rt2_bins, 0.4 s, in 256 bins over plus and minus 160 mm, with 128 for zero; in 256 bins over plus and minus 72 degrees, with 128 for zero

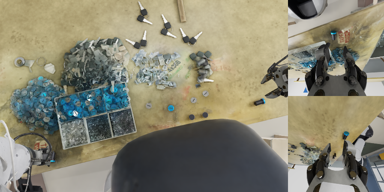R 284 -412 78, -5 18 -98, -95 -31 -1, 38. L 200 363 82, 2 0 -100, 22 97 0, 37. Camera 187 30 920, 17 -3 -99, -18 -98 0

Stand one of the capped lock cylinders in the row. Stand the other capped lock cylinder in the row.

0 115 120 127 131 129 119 176 127 135 126 127 126 125 176
